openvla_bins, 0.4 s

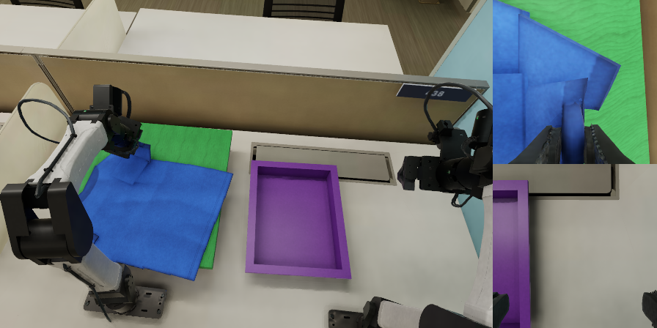R 385 29 643, 1 10 99, 100 9 -2, 81. L -327 -63 859, -3 9 100, 32 -94 9, 12. Camera 858, 3 -55 -84

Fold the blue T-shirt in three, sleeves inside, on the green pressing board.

128 128 128 128 128 128 255 126 133 129 136 130 127 0
